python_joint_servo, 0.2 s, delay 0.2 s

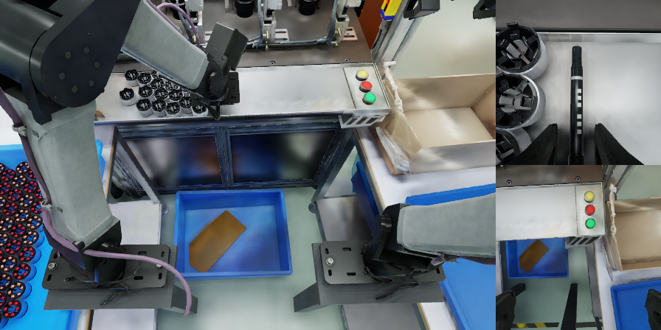R joints -13 74 91 -80 -6 -11, 272 -272 311, 46 1 -89, 0 -100 -1, 90. L joints -30 114 55 2 -20 -27, 402 62 18, 62 4 -78, 5 -100 0, 25. Camera -96 1 557, 48 -2 -88, -2 -100 1
right.servo_j([-0.222, 1.298, 1.586, -1.394, -0.106, -0.193])
right.gripper.move(0.090)
left.servo_j([-0.525, 1.981, 0.957, 0.037, -0.354, -0.471])
left.gripper.move(0.025)

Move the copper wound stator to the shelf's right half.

left.servo_j([-0.520, 1.838, 1.031, -0.181, -0.351, -0.468])
